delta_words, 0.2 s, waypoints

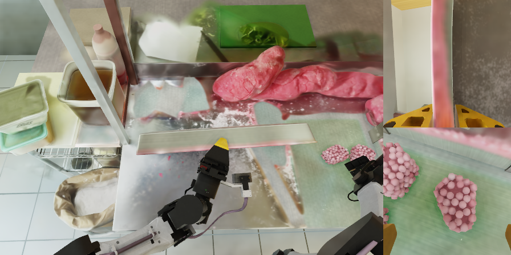R 557 767 193, 59 78 22, 35 0 -94, 94. L 72 560 236, 36 -21 91, -4 97 24, 14. Camera 851, -1 89 45, 100 1 0

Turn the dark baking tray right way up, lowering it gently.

R right 0 tipaway 0 L right 1 up 20 away 4 tipnear 8 tipright 2 close 14
